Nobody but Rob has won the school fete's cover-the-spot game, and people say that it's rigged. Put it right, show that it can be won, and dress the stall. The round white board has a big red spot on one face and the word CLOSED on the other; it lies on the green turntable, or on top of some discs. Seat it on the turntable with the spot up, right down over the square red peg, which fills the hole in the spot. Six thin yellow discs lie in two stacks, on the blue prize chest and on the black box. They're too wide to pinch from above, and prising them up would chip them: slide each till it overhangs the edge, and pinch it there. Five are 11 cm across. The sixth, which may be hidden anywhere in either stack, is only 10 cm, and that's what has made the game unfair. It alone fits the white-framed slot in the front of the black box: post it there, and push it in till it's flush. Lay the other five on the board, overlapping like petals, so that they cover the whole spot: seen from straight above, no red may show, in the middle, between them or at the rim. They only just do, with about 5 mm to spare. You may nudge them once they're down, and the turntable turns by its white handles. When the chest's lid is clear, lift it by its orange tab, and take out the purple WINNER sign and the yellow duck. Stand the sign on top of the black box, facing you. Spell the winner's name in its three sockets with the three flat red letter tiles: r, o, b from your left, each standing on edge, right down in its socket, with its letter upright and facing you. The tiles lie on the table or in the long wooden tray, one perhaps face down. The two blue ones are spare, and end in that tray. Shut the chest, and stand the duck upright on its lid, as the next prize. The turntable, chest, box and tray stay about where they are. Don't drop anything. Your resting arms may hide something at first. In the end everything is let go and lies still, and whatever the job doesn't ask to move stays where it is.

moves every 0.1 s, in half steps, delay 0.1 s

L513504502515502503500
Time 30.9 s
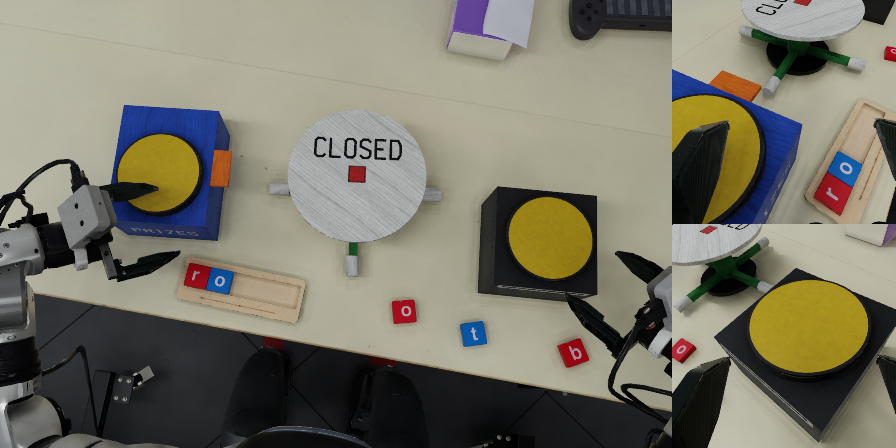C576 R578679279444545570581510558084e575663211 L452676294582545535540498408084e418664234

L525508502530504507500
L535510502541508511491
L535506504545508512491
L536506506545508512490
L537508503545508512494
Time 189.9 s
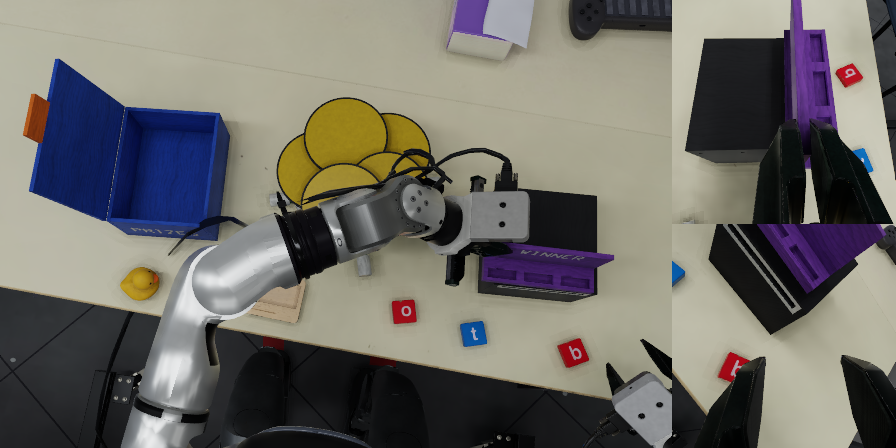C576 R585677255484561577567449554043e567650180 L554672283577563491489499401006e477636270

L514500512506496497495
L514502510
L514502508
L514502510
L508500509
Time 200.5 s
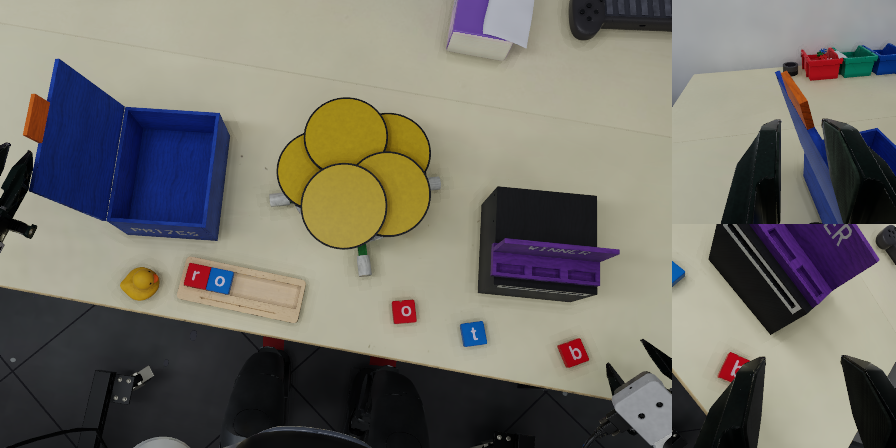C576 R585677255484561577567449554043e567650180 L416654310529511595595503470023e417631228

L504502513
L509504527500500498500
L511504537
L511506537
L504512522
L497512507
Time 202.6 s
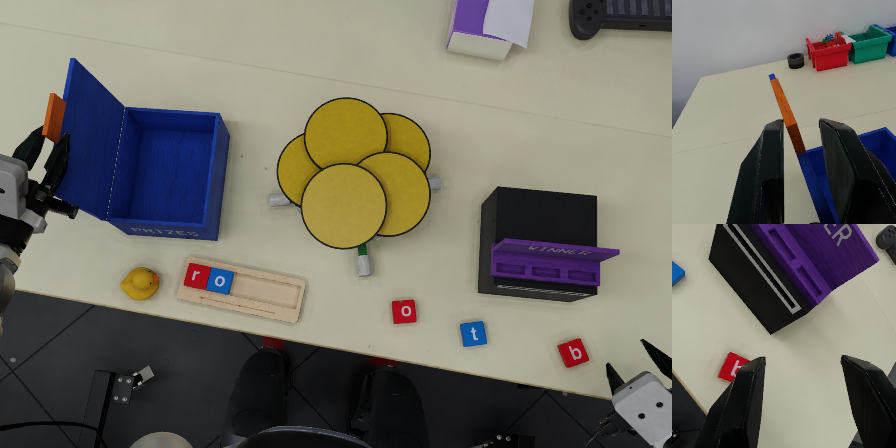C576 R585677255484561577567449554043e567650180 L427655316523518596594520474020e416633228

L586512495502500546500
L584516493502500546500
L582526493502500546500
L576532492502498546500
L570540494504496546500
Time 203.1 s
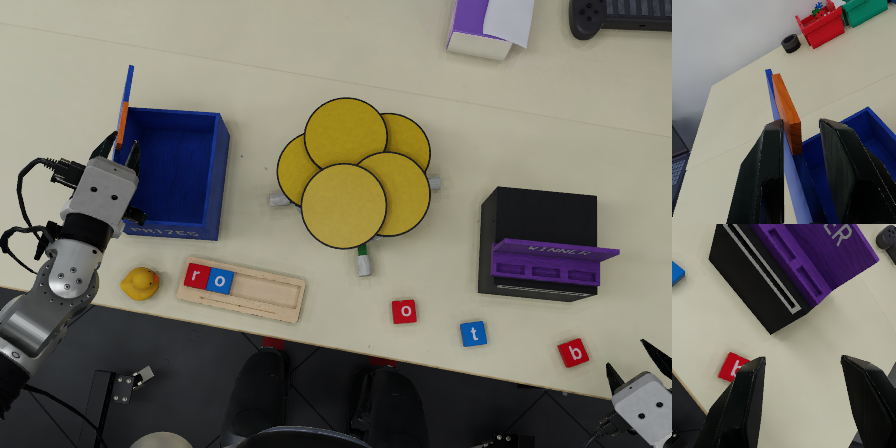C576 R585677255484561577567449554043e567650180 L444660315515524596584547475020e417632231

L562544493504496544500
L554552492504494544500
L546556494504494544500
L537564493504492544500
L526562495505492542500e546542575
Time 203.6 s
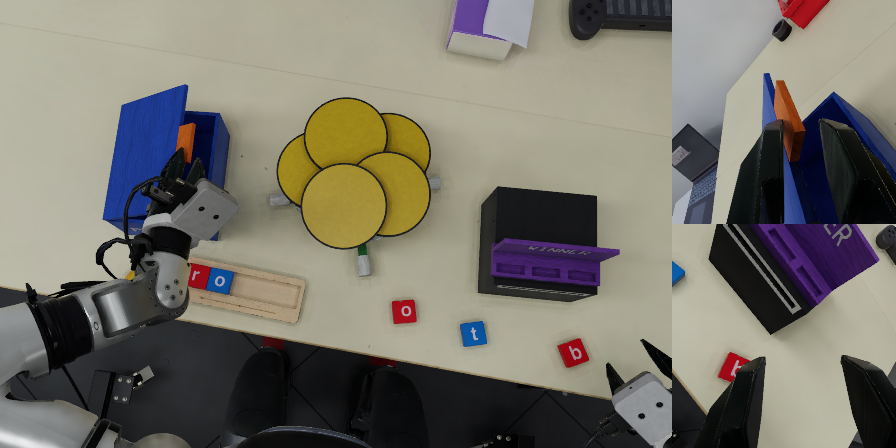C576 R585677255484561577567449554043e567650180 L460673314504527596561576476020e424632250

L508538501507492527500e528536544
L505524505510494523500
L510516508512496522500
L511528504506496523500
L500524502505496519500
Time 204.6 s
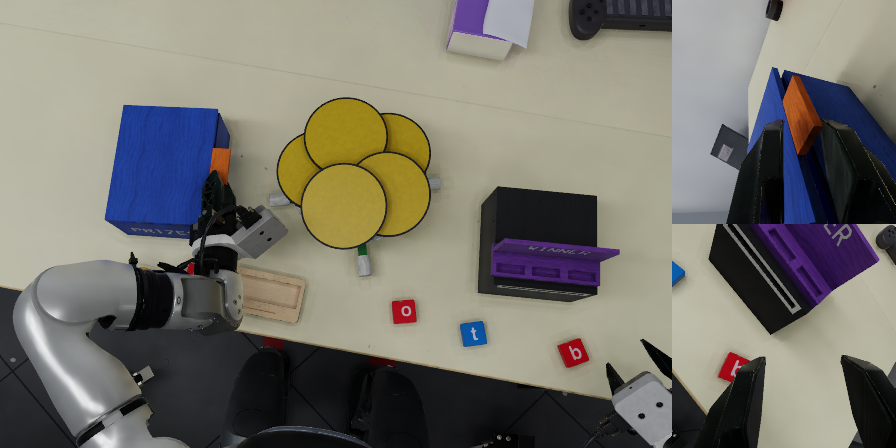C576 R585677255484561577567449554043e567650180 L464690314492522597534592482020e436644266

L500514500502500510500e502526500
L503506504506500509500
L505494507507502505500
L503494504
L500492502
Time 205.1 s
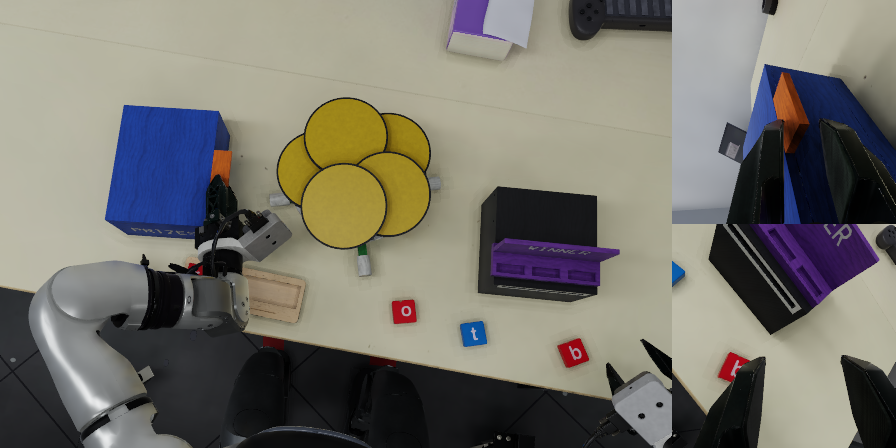C576 R585677255484561577567449554043e567650180 L464693313489522597529594482020e438648266

L500492502
L501492504
L501492504
L502494502
L502496502
hold
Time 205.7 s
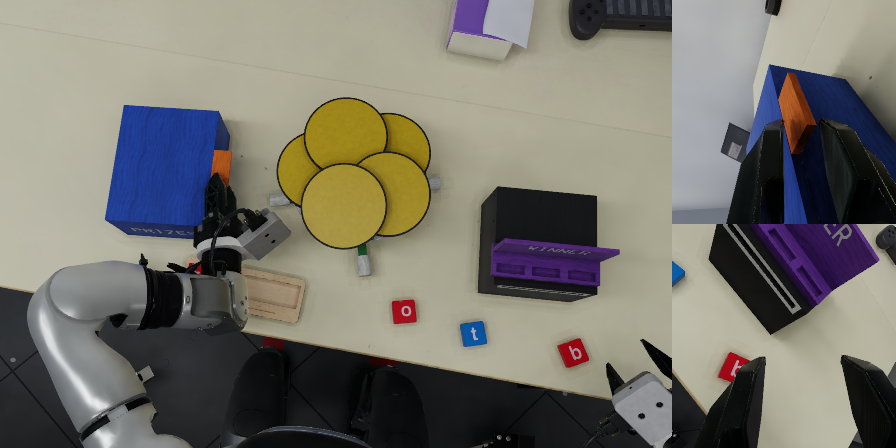C576 R585677255484561577567449554043e567650180 L464692314489521597528594483020e437648265

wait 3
L501492473502500500504
L503486447
L502480455486506492500
L501448494485512486500
L505422528485518482500
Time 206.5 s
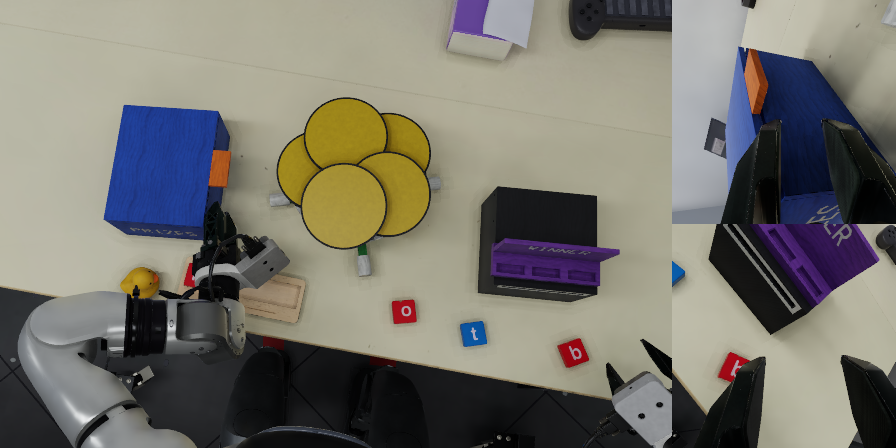C576 R585677255484561577567449554043e567650180 L464696304491529595530592474023e431657259

L512464508467524477500
L504478501463524476500
L498482500463522476500
L485490495461512476506
L468494492460500481506
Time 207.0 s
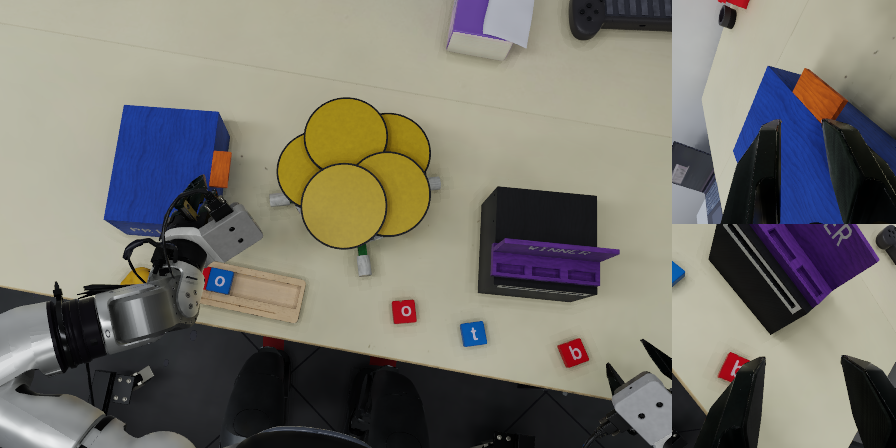C576 R585677255484561577567449554043e567650180 L462683308509548587539579452025e422639250

L449502485458490483506
L437508479458486481500
L440510474457492485500
L451506476457500487500
L457502477458508491505
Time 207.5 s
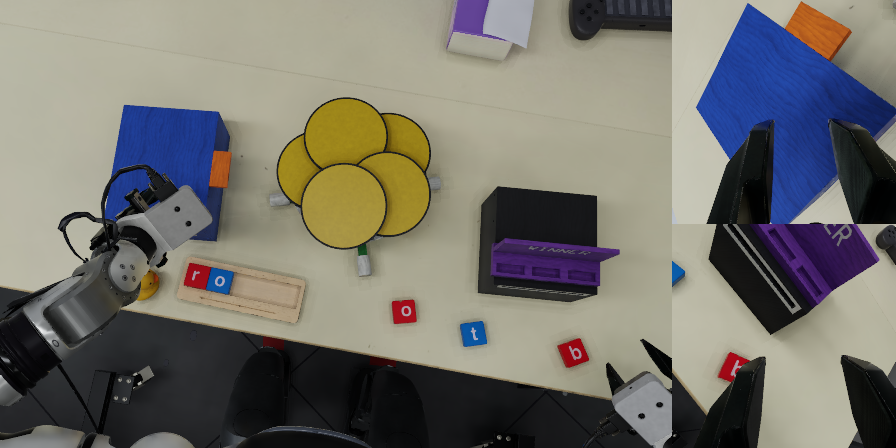C576 R585677255484561577567449554043e567650180 L451683303512572568550555433031e418632240

L455500476456508494505
L458502471456510494505
L458502471459510495500
L460512458460510493500
L461520450460512493500
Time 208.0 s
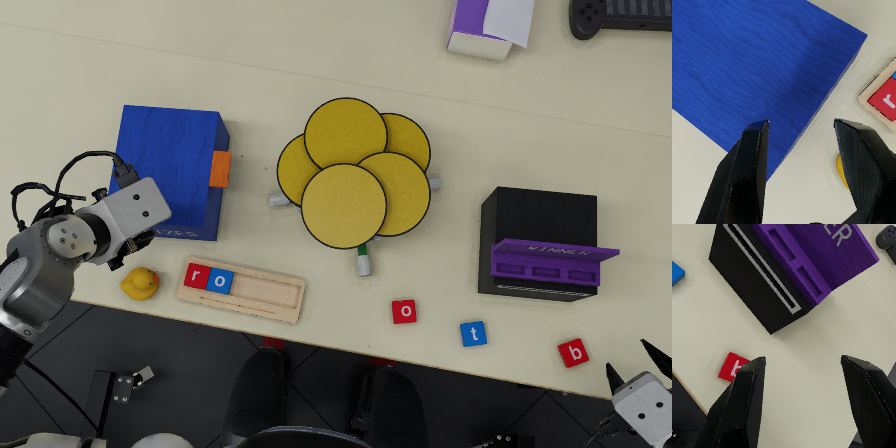C576 R585677255484561577567449554043e567650180 L443683296522589540546527416037e418630237

L475518462473508495500
L482522469483504497505
L490526467487504496505
L492530465487504496500
L499524470489504494500
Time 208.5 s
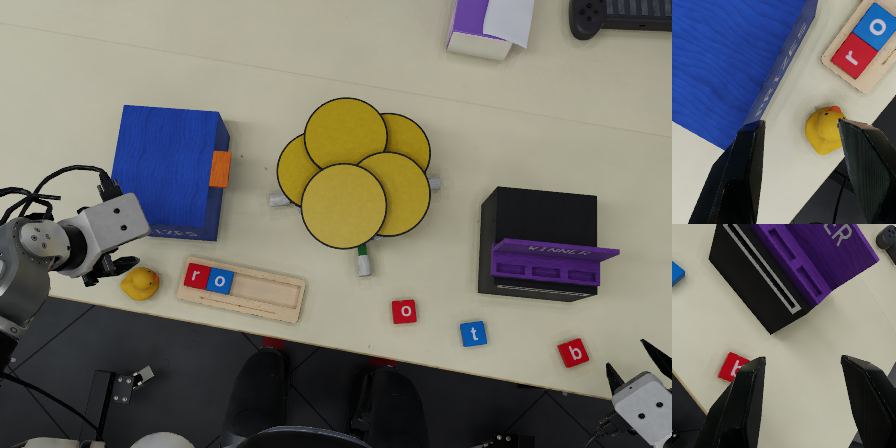C576 R585677255484561577567449554043e567650180 L438687288526594524542512410042e418630235

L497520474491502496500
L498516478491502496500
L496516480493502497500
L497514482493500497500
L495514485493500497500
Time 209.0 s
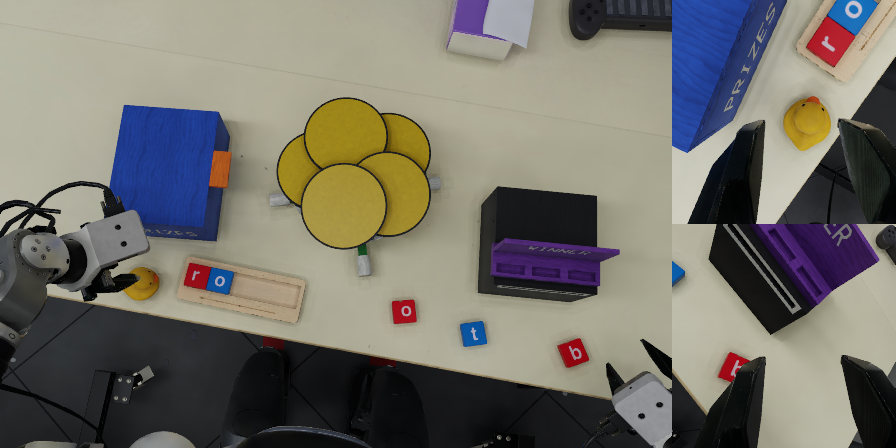C576 R585677255484561577567449554043e567650180 L438691283528594517538505408042e417630234

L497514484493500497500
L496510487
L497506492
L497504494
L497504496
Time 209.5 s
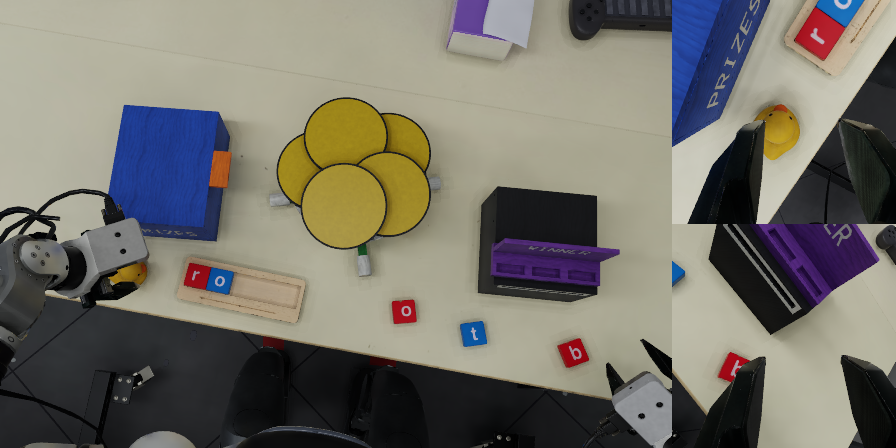C576 R585677255484561577567449554043e567650180 L437692281529595515537503407042e417630233

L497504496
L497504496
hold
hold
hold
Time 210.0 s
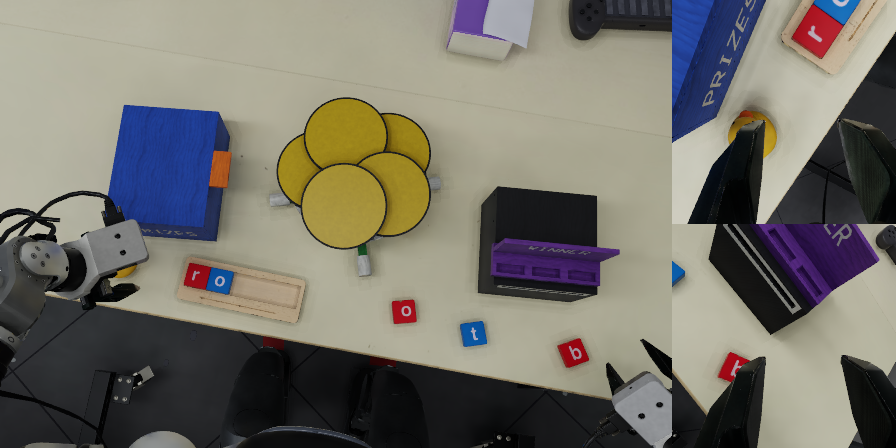C576 R585677255484561577567449554043e567650180 L437693280529595514538502407042e417630233

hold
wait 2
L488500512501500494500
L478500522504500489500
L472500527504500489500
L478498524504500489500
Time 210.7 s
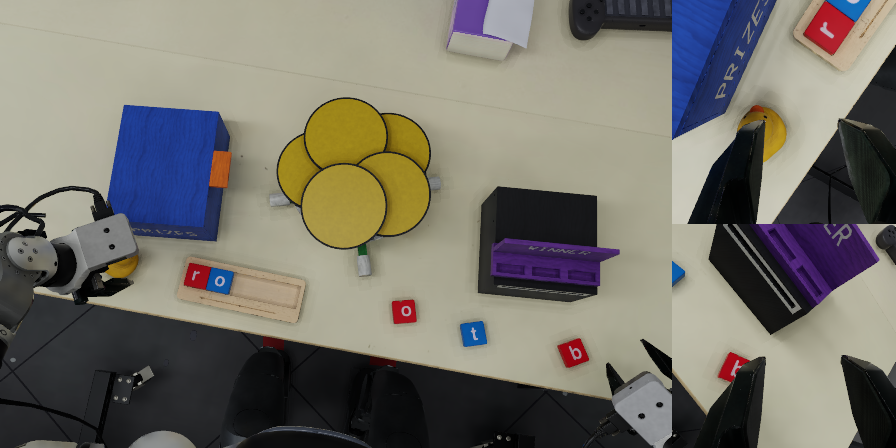C576 R585677255484561577567449554043e567650180 L434693283533593515539502408042e417631234

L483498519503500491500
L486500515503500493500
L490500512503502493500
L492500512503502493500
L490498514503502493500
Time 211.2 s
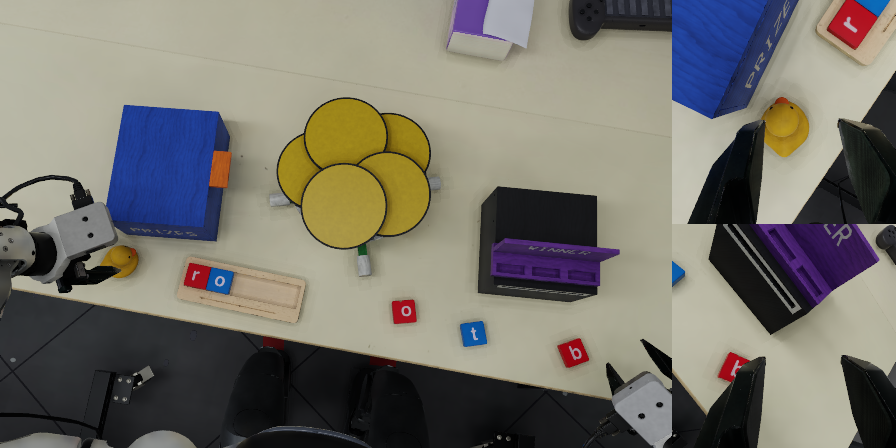C576 R585677255484561577567449554043e567650180 L431693286537591518539502408042e417632237

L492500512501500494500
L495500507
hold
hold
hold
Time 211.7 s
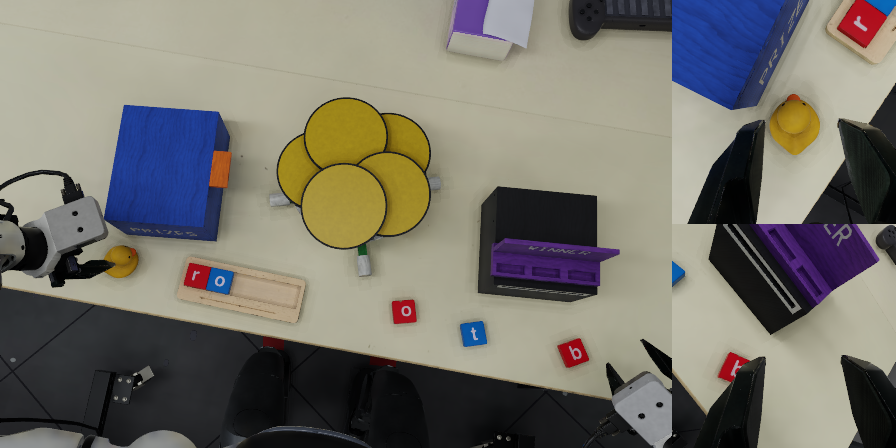C576 R585677255484561577567449554043e567650180 L429693288540590519539502408042e418633238

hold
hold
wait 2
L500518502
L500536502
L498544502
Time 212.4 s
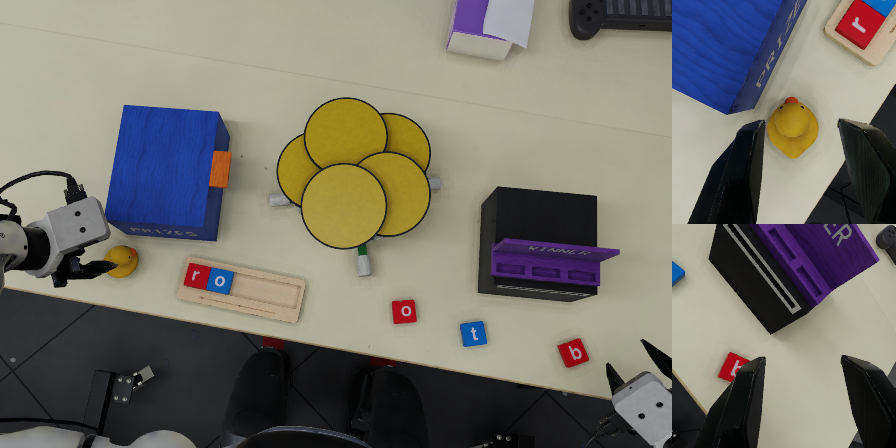C576 R585677255484561577567449554043e567650180 L429695288541590518539501408042e418634239

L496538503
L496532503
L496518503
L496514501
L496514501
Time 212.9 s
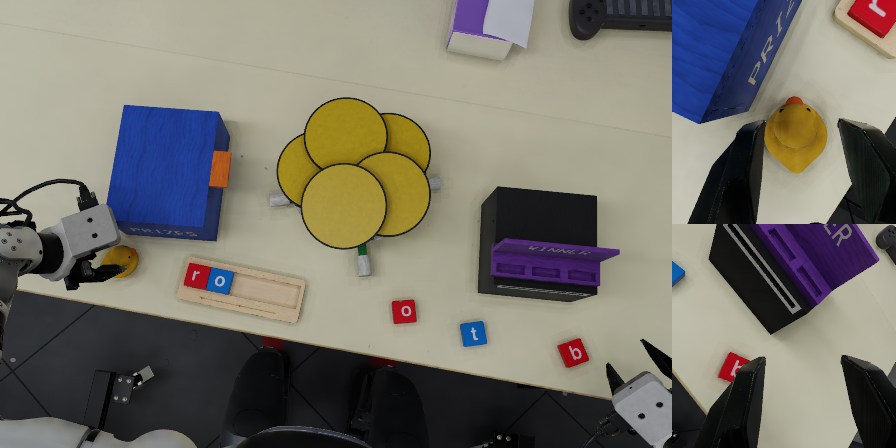C576 R585677255484561577567449554043e567650180 L429702288541590518538501408042e418637242

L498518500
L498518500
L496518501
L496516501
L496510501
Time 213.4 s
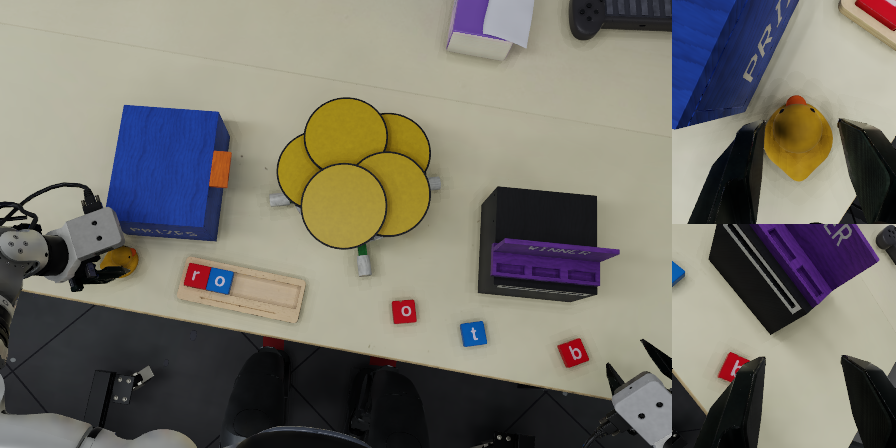C576 R585677255484561577567449554043e567650180 L429705288541590518538501408042e418639243

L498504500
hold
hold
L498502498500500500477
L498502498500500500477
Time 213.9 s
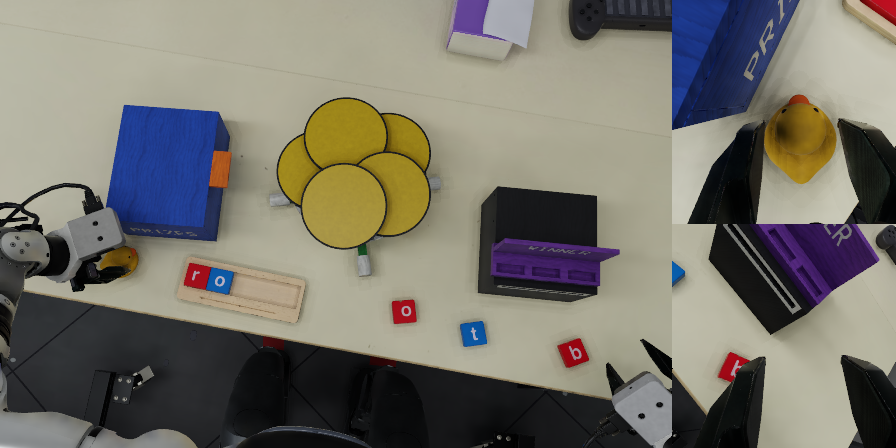C576 R585677255484561577567449554043e567650180 L429706288541590518538501408042e418640243

L498500500500500500487
L498500500500500500492
L498500498500500500492
L498500500500500500492
hold
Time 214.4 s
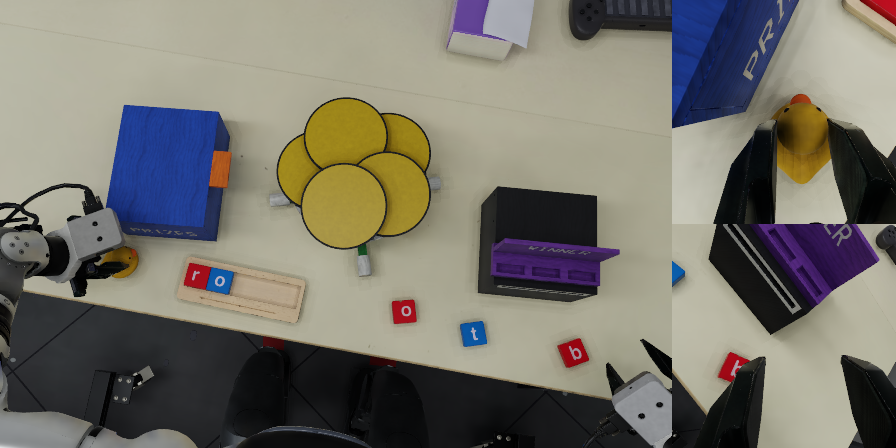C576 R585677255484561577567449554043e567650180 L429706288541589518538501408028e418640243

hold
hold
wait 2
L502470500
L502442500
L510426498490500510490
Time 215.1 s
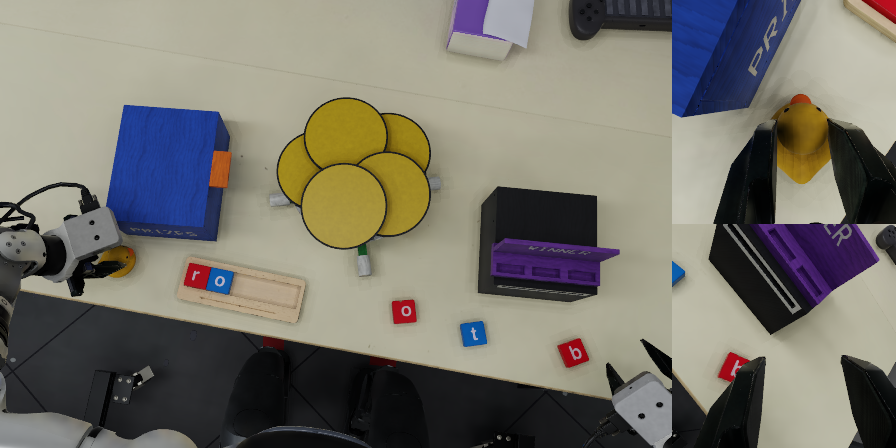C576 R585677255484561577567449554043e567650180 L428704289541590518539501408027e418639243

L514430498477500520490
L521422502483494517490
L520410509494488509490
L534400522506482497490
L545396537513478492490
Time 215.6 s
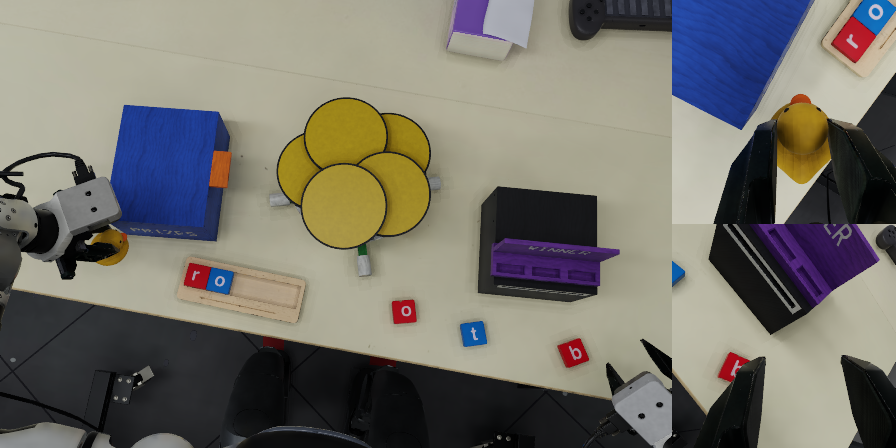C576 R585677255484561577567449554043e567650180 L433685290534593514544497410027e419633241

L544432553511476492490
L540468566507478495490
L529492562506482497490
L520494567508480497490
L523500571506482497490
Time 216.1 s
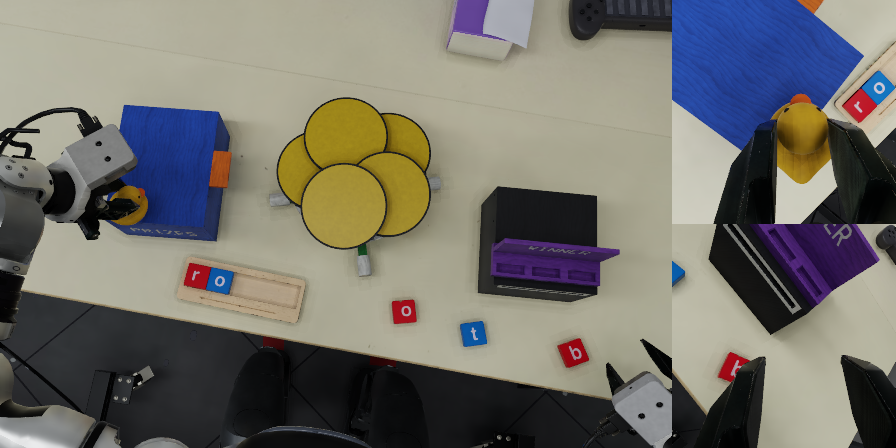C576 R585677255484561577567449554043e567650180 L441676301535591522556499417027e421632247

L526502575506484497490
L512498557506486499490
L506502546506488501490
L507506539506490501490
L508506535504492501490
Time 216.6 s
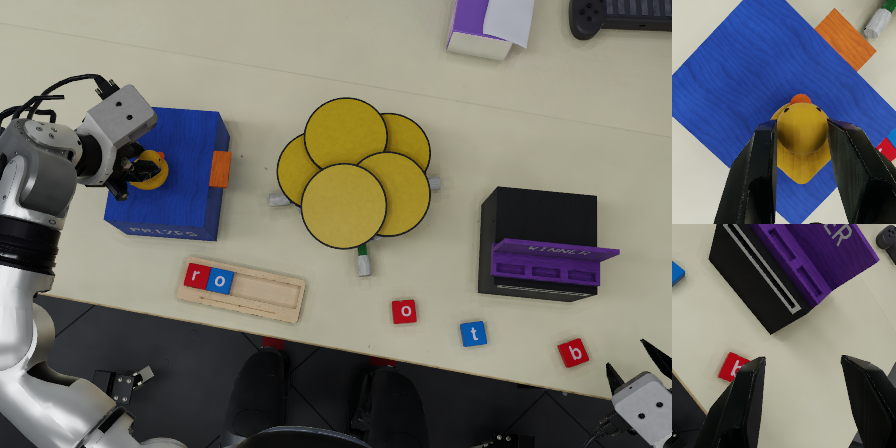C576 R585677255484561577567449554043e567650180 L446679315534590528565499424027e429635258

L505504530504494501490
L506500521e510512512
L500502512
L501504508
L505502507
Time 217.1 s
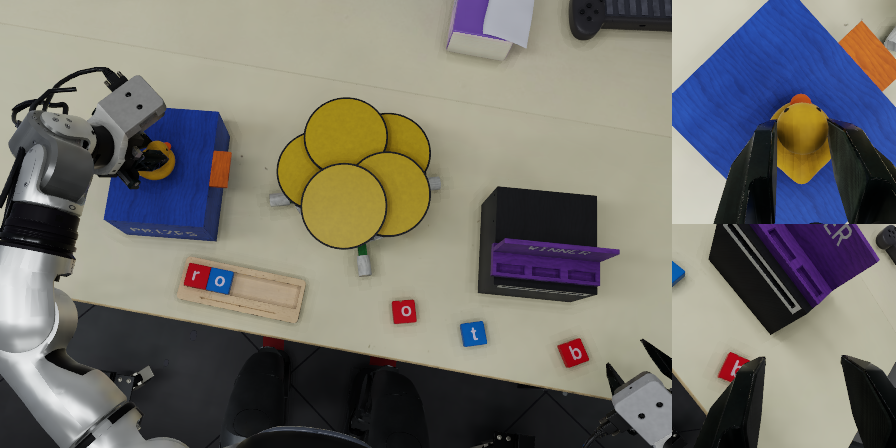C576 R585677255484561577567449554043e567650180 L447682318532590529568499427027e432637262

L505504507
L507506507
L509500506
L509498506
L511498504
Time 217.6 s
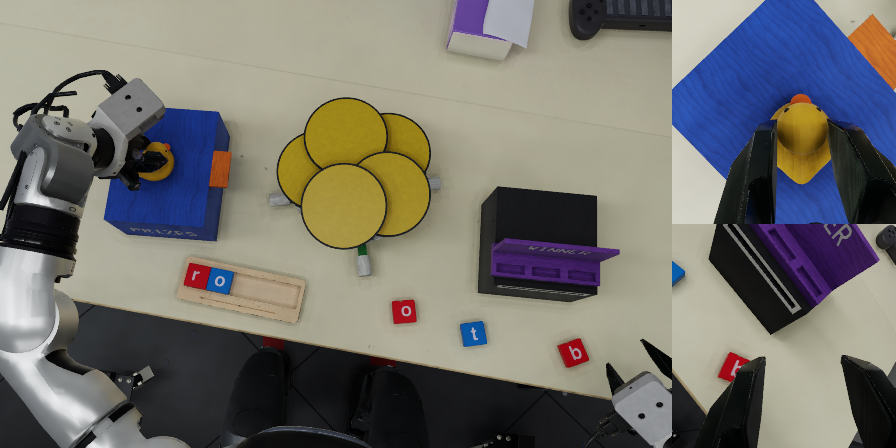C576 R585677255484561577567449554043e567650180 L446684319532590530569500427027e431639262

L511498504504504499518
L509498504504504499518
L509496503502504500512
L507492505
L505494503
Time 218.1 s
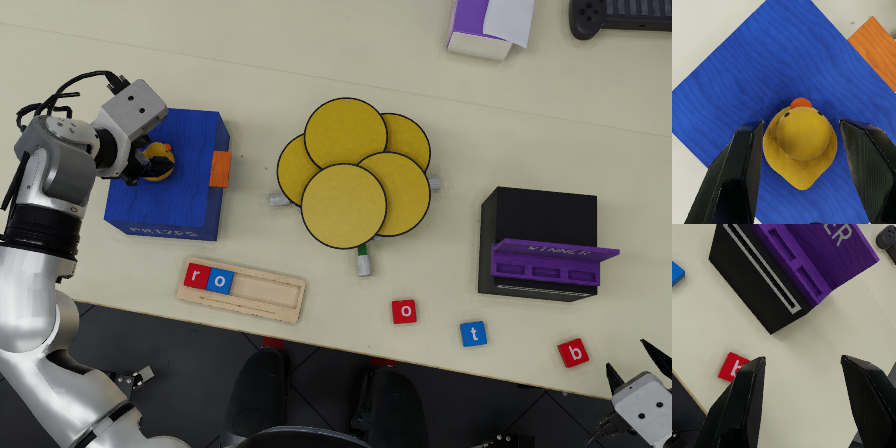C576 R585677255484561577567449554043e567650180 L447684319532590531568501427044e431639262

L504496501
hold
hold
hold
L496498501
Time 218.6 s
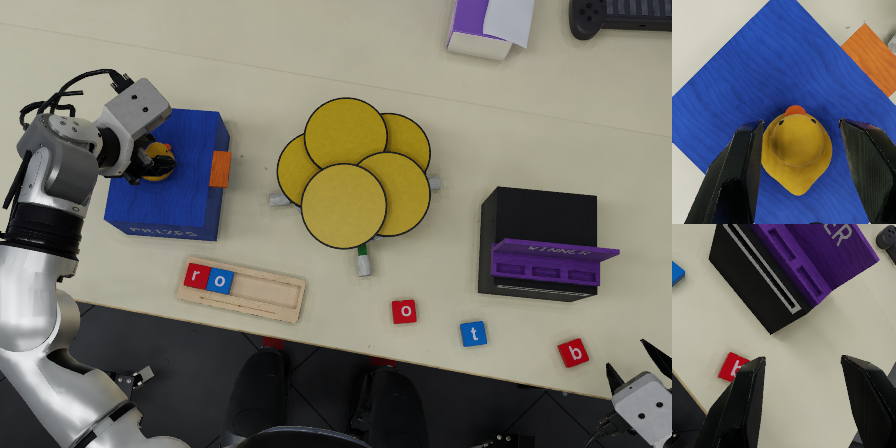C576 R585677255484561577567449554043e568650180 L447684319533589531567501426044e432638262

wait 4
R475516509494498509500 L500480500
R450532517489496516500 L500460500
R431544523484492523500 L498452498
R450532515489494518500 L493474495
R450530517489494518500 L493492495
R442536518487496521500 L495504497
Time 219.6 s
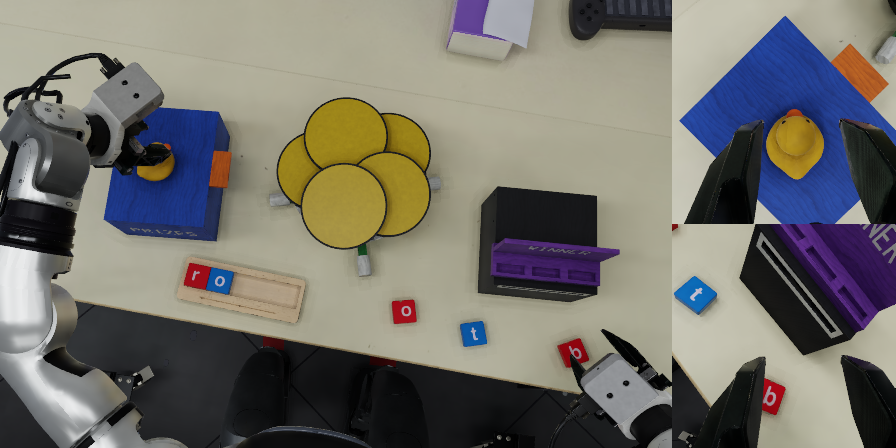C576 R576683258475565572569460560043e569649183 L448676320533589532567501426044e432635262

R429544523484492523500 L498504498
R450534513487496517500
R450534513487496519500
R442538515485496521500
R429544521484492523500
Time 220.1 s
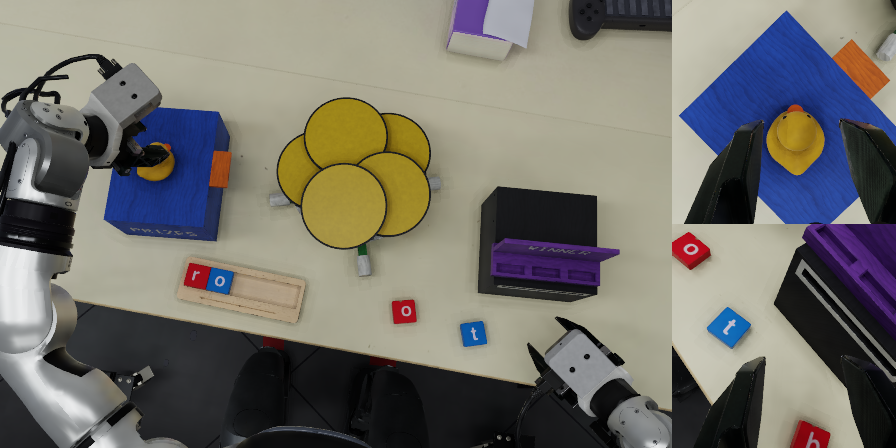C576 R565690263464567565571475566043e573649188 L447676319533589531568501426044e432635262

R451534509487496517500
R446532508484492513500
R437534509481488509500
R446526508485488507500
R460526495483486495500
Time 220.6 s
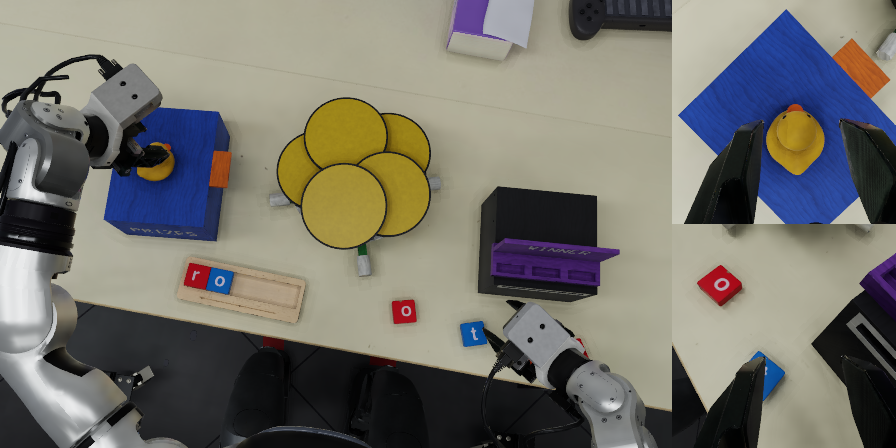C576 R552696268453569556568488572043e576650198 L447676319533589531568501426044e432635262

R468522493483478483500
R464514500485470474500
R467518496483470471500
R470522491480472469500
R472522491480472467500
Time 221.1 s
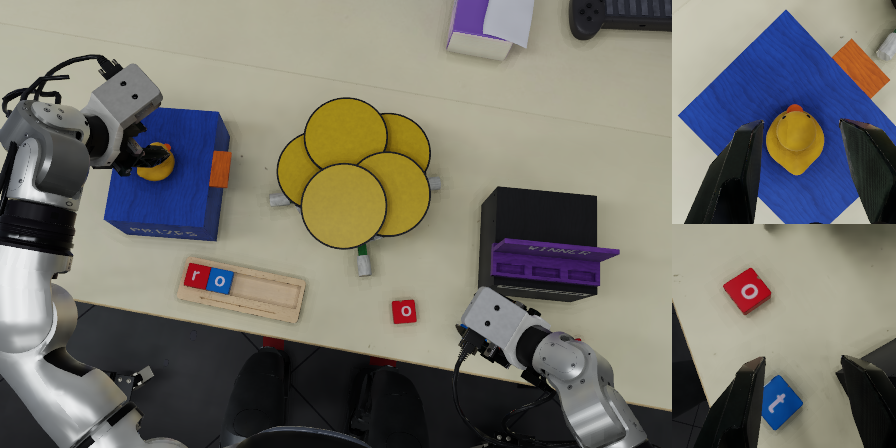C576 R544698269454579541552486584043e578649209 L447676319533589531567501426044e432635262

R472522489480472467500
R474522490481472465500
R474520492481472465500
R477518496483472464500
R477514498486472466500
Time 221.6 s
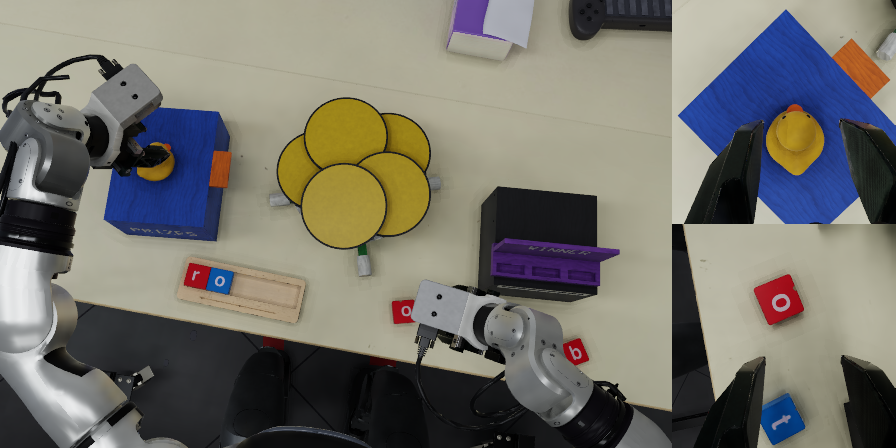C576 R536700269464590523530488594043e576653224 L447676319533589531567501426044e432635262

R479514498486472466500
R480510500486474468500
R486510502489478472500
R491508504491482475500
R497504507497490484500
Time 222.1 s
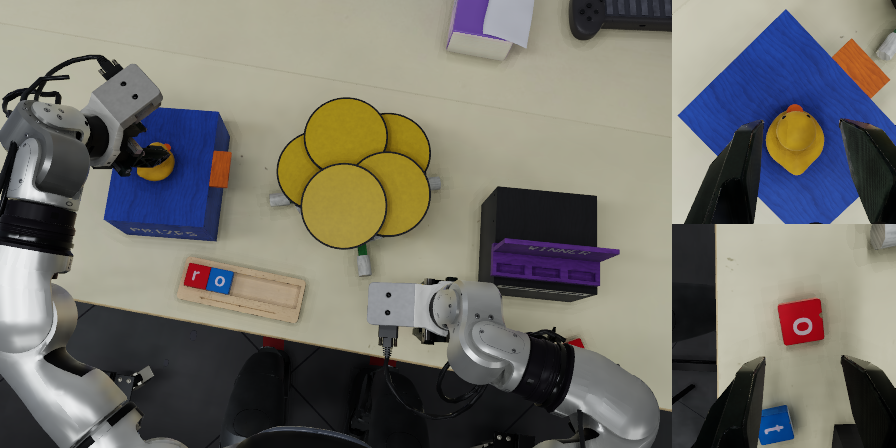C576 R529702269483598506505495600043e569652241 L447676319533589531568501426044e432635262

R497500509499490486500
R494498509499490486500
R488496512499486484500
R490500510499486484500
R494498511499490486500
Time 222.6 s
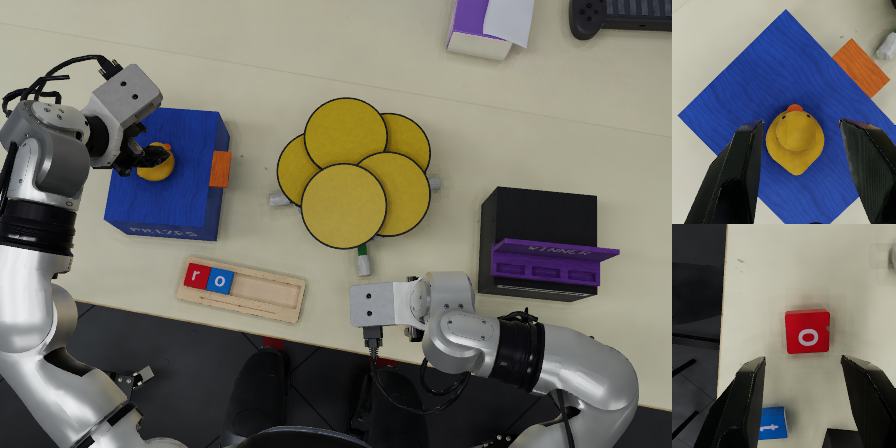C576 R526703269492600500496500600043e564650247 L447676319533589531567501426044e432635262

R498496511503494491500
R500496512505498495500
R500494512506498497500
R500494512506498497500
R500494512506498497500
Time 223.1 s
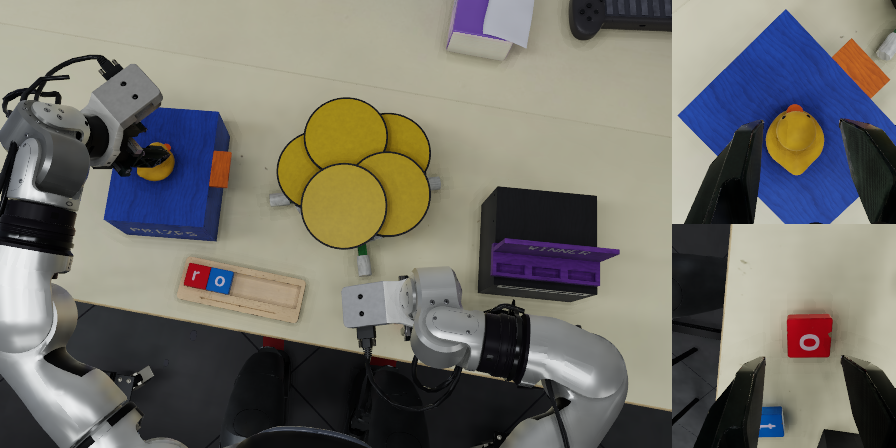C576 R526703269496600497494502600043e561649250 L447676319533589531567501426044e432635262

R500492512506496499500
R499494508
R501496504
R501498504
hold
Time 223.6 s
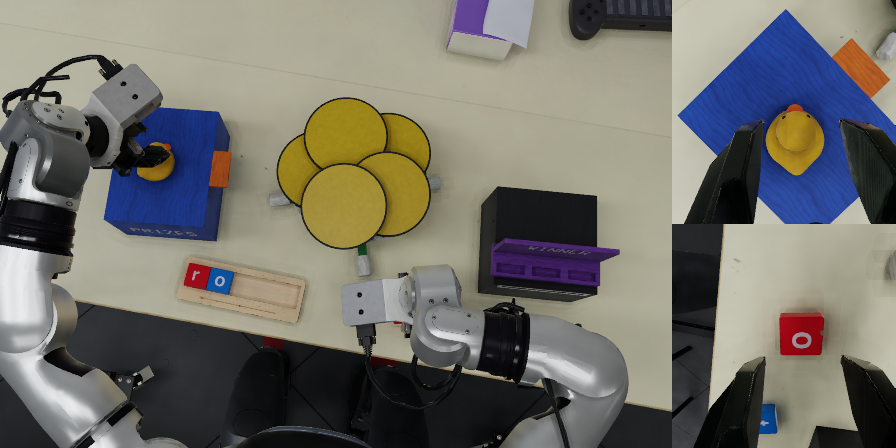C576 R526703270496600499492500600043e561649250 L447676319533589531567501426044e432635262

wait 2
R502516500
R502528502
R500534500
R500524500
R500520498
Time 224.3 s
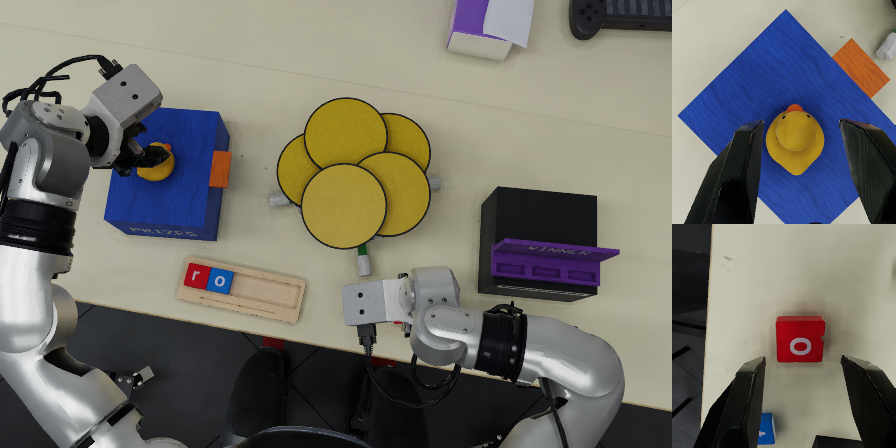C576 R526706270497600500492500600043e561651250 L447676319533589531567501426044e432635262

R500520498
R500522498500500498500
R500520498
R500520498
R499520496
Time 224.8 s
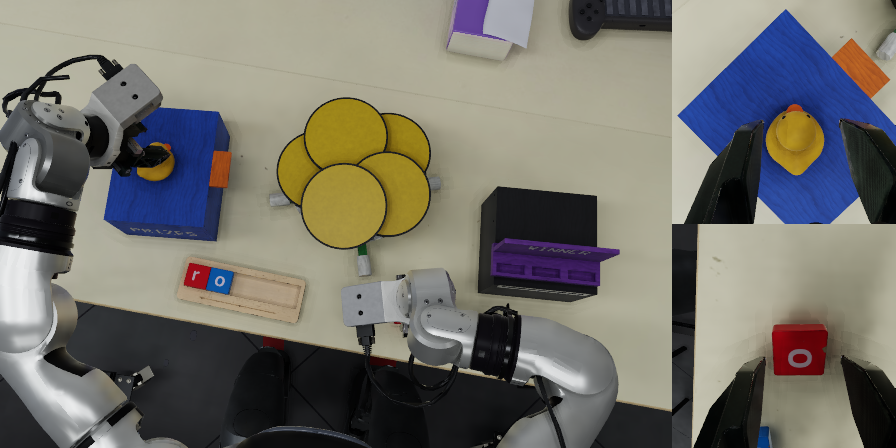C576 R526710271497600500492499600043e561653250 L447676319533589531567501426044e432635262

R497516496
R499510496
R499506496
R497504496
R499504496
